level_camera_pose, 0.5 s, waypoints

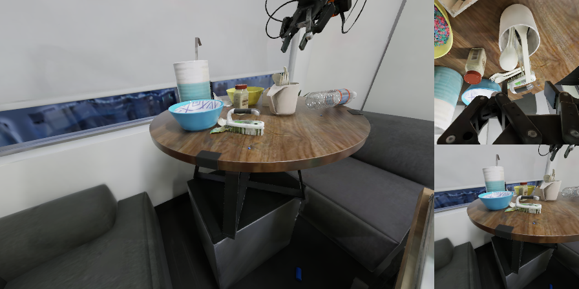R 232 -38 523, -41 87 -26, 54 0 -84, 55. Camera 168, -3 47 88, 100 7 0
R558491381459587474554500416055

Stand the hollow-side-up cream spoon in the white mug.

R560486382478597486552499415088
